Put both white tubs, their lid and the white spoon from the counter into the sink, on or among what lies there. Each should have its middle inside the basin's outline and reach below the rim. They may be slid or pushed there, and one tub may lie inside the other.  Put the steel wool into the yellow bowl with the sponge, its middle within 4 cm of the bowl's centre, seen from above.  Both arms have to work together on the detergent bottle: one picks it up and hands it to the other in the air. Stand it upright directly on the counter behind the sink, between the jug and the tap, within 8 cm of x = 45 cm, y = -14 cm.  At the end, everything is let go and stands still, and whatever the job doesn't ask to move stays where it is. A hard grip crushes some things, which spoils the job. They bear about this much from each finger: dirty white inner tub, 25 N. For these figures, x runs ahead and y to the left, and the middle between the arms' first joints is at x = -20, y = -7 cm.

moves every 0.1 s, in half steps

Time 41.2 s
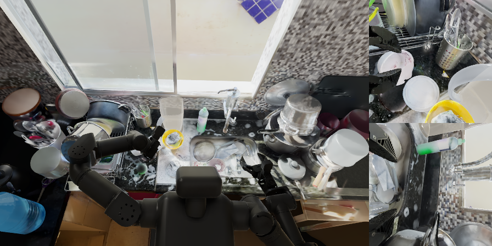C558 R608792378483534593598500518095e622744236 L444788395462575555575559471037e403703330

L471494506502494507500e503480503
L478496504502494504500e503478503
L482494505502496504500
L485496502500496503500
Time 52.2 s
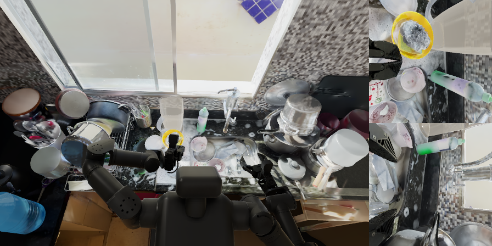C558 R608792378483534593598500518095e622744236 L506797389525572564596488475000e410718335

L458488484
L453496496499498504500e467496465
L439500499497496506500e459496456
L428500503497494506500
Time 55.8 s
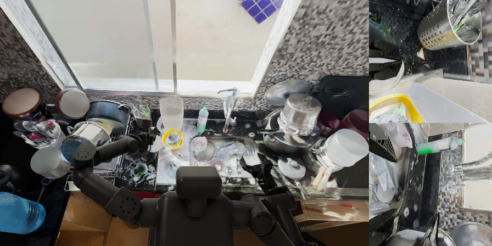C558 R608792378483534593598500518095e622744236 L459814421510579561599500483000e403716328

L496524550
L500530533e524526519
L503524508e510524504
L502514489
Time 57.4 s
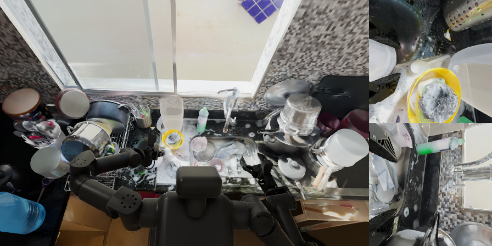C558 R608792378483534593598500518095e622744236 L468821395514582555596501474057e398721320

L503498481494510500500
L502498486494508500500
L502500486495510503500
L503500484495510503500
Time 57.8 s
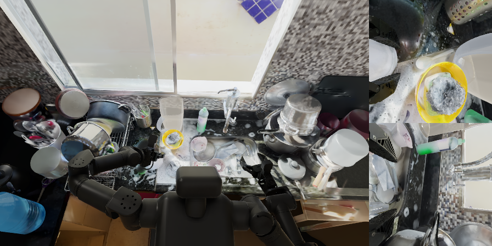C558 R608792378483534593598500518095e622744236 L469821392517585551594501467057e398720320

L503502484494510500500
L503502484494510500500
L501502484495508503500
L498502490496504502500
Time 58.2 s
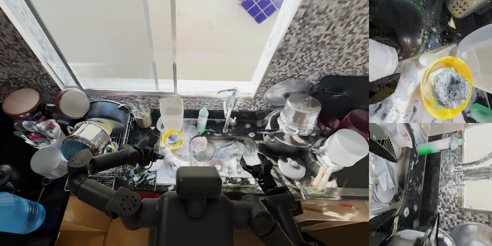C558 R608792378483534593598500518095e622744236 L470821390519586547592501461057e398719320

L500502494
L500502497
L500502497
L498502496
L500502497
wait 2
L500484497493514505500
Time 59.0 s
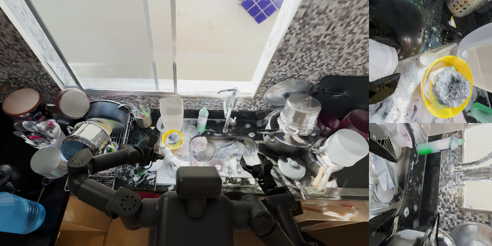C558 R608792378483534593598500518095e622744236 L470821388520587544591501459057e398718321

L498468496488528511500
L492464506489530512537
L488464511493530510537
L480476504492530512529
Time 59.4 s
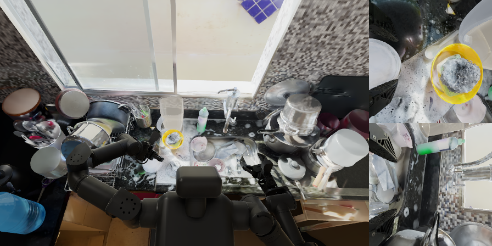C558 R608792378483534593598500518095e622744236 L467817385521593530579502439086e399713324

L476482500491530510512
L476486497489530512500
L474488496489530512500
L477488496489532512500
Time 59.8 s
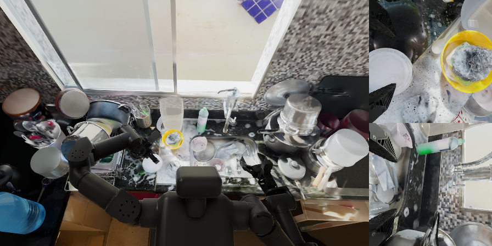C558 R608792378483534593598500518095e622744236 L462816382518597515562501422094e401709328

L476492494491530513500
L478496494494532513500e509496511
L478500491495532514500e506500508
L484506488496532513500
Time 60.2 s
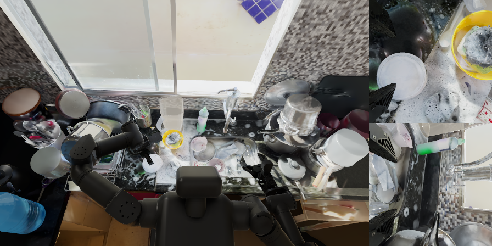C558 R608792378483534593598500518095e622744236 L455816379509599506543502410094e404707330

L485510487496534513500
L482510487496534513500
L484510488496534513500
L482510487498534514500
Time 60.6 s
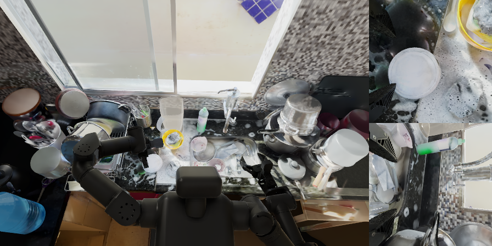C558 R608792378483534593598500518095e622744236 L450819376499600502520502402094e406705333

L482510487498534514500
L490516491496534513500
L496522496496534513500
L504528498498520509500
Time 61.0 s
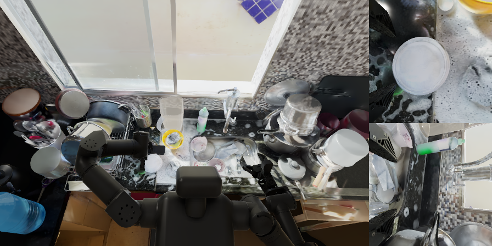C558 R608792378483534593598500518095e622744236 L448823374490599501497500400094e409704336

L511530499499506501500
L536518487e510528509
L561506471e516530512
L561504468
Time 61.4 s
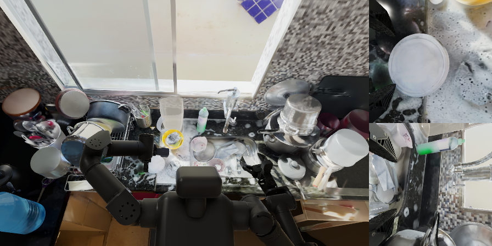C558 R608792378483534593598500518095e622744236 L453825372488599501497501400096e412708339

L558504466
L563504460
L558506466
L500500500500500500500
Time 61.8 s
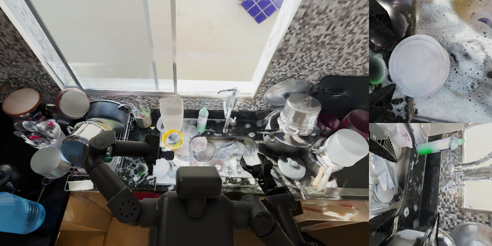C558 R608792378483534593598500518095e622744236 L459825367488599501498500400095e415710341

L500500500
L484502509
L489502509
L496500507
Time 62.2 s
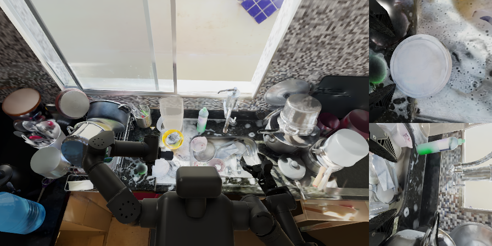C558 R608792378483534593598500518095e622744236 L458825367488599500497500400095e414709340

L503500505
L503500505
L504496504
L506492503
L511492499
L517492499503502497500
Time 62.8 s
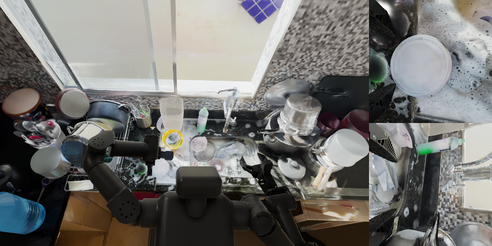C558 R608792378483534593598500518095e622744236 L458825367488599500498500400094e414709340

L520494499503504497500
L513498498
L508498500
L507498501
L507498501
L507498504
L507498504
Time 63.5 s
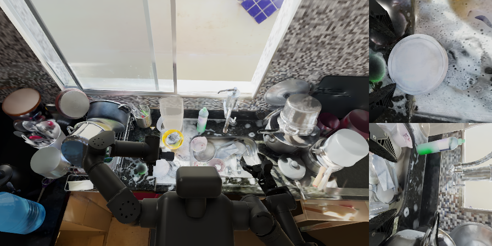C558 R608792378483534593598500518095e622744236 L460824366488599501496501400094e415710341

L506498503
hold
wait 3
L514504494500500497500
L525508487
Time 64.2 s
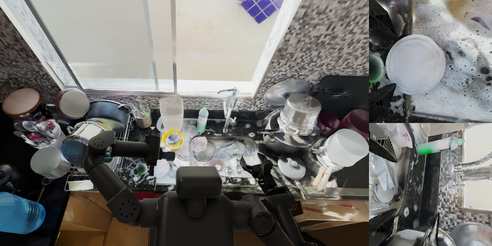C558 R608792378483534593598500518095e622744236 L462825366490599502496501400094e416710341

L540506488
L551500494
L541500499
L523502502
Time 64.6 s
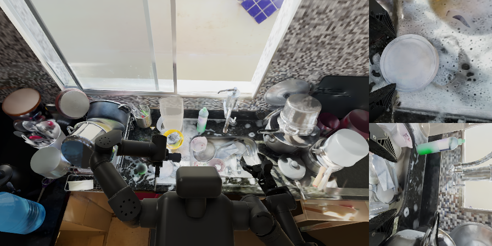C558 R608792378483534593598500518095e622744236 L470825365490600501496501400094e421714344

L507512501e515498511
L501522501e513498509
L493524505
L490528502
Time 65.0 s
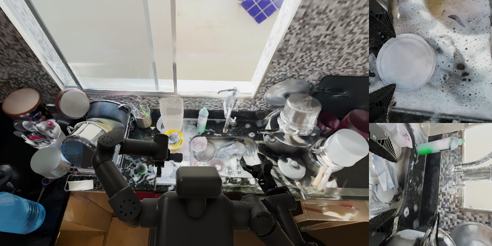C558 R608792378483534593598500518095e622744236 L473826365491600501496501400096e423713346

L500500500500500500500
L500500500
L497506503
hold
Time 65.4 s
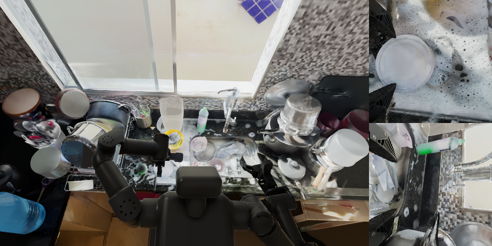C558 R608792378483534593598500518095e622744236 L473826365491600501496501400094e423713346

hold
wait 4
L497486500
L494470500
L472456502501500501470
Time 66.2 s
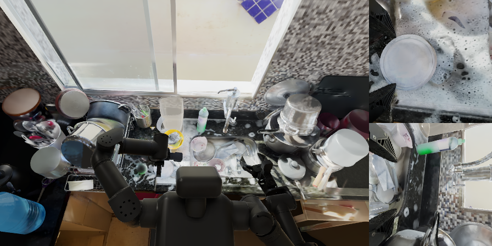C558 R608792378483534593598500518095e622744236 L472823364491600500496500400092e421711345

L452448503501500501470
L451466501501500501460
L468486503501500501468
L476496497500500500481e488476492
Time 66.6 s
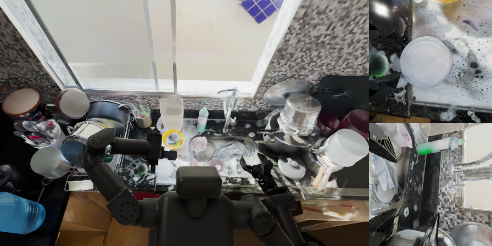C558 R608792378483534593598500518095e622744236 L464818364490599500496500400051e415705341

L482496500500500500491e491476492
L480494504
L490496502
L493502499
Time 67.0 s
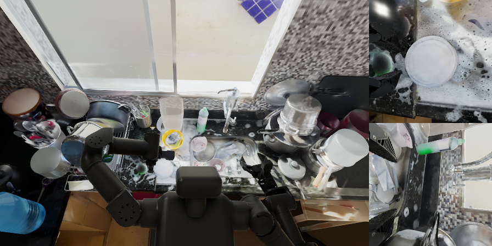C558 R608792378483534593598500518095e622744236 L461817364489599501496500400045e414703340

L493508499
L491510498
L494508497
L497504500
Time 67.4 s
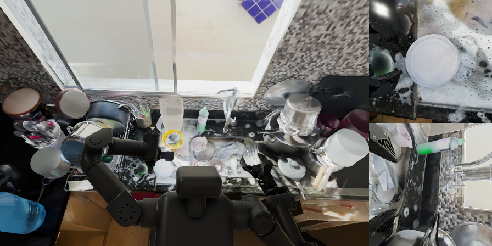C558 R608792378483534593598500518095e622744236 L459819364489599501496500400045e414703340

hold
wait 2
L507504498
L514510496
L524508497
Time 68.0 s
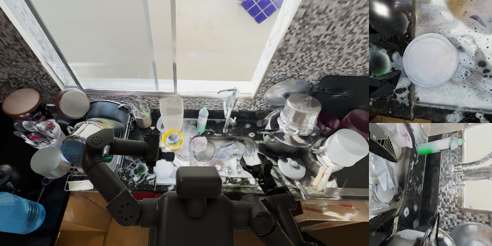C558 R608792378483534593598500518095e622744236 L461820363489599500496500400045e415705341

L530502500
L536498502
L537498504
L536498502
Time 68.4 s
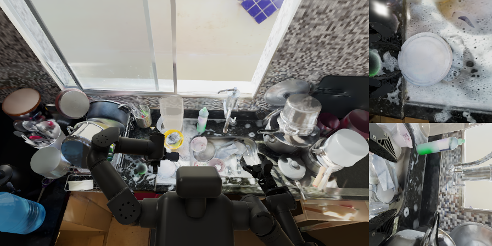C558 R608792378483534593598500518095e622744236 L468820363489599500496500400045e419707344

L530500500
L520500502
L509502502501500499540e512486508
L503504503501500499540e510482507
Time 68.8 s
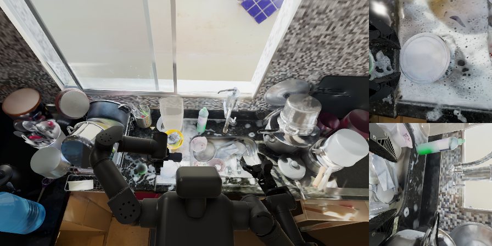C558 R608792378483534593598500518095e622744236 L471821363490600500496500400062e422707346

L496506504501500501540
L499510504501500501523
L500510500500500500511
L499512499
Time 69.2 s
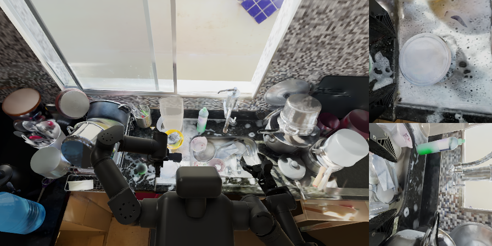C558 R608792378483534593598500518095e622744236 L471823363490600501496500400094e423707346

L497512500
L496512499
L497506500
Le506492503
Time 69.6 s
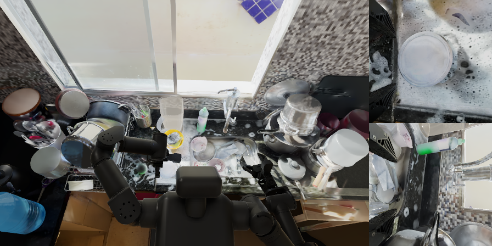C558 R608792378483534593598500518095e622744236 L470825363490600500496500400094e423708346

Le507490504
L499498504
L502498504
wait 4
L504504504
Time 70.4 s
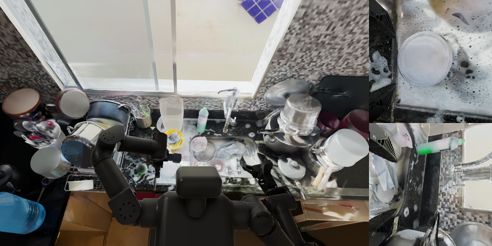C558 R608792378483534593598500518095e622744236 L470825363490599501496500400094e424707347

L509508505
L509518502
L504524498
L503524497
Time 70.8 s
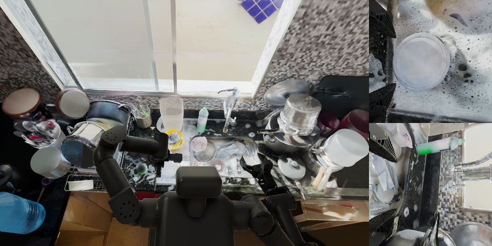C558 R608792378483534593598500518095e622744236 L472828365490600501496501400094e426709348

L501522496
L510516495
L518510495
L538504494500496500500
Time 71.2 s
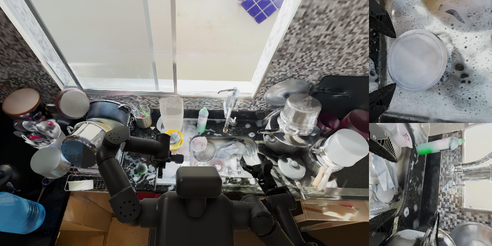C558 R608792378483534593598500518095e622744236 L475830364490599501497501400094e429712349

L553502494500492500500
L563502492499490499500
L562502491499488499500
L562502488500484497500
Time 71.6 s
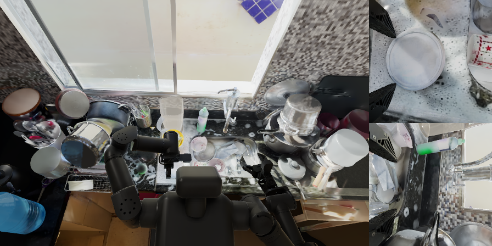C558 R608792378483534593598500518095e622744236 L486830363490599500505501400094e437717351

L564504488501480496500
L564504485500478494500e543512509
L564504485498478493500e542502510
L558504495501480496500
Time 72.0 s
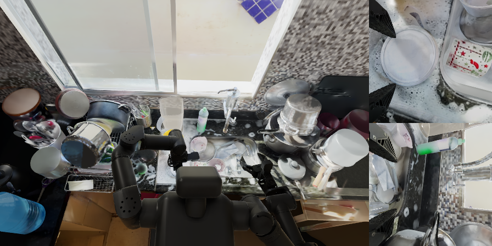C558 R608792378483534593598500518095e622744236 L499830361494600500521501402095e445721353

L559504500501480496500
L564504506500484494500
L562504515501488496500
L561502519501490496500
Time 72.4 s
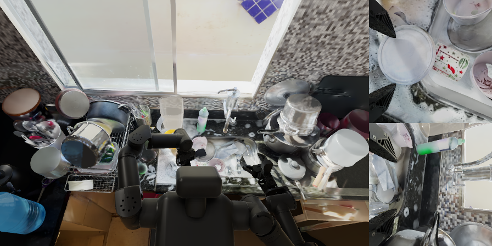C558 R608792378483534593598500518095e622744236 L512830363497600500531501405095e454723354

L561502519501490496500
L559502521501490496500
L561502519501490496500
L561502519501490496500
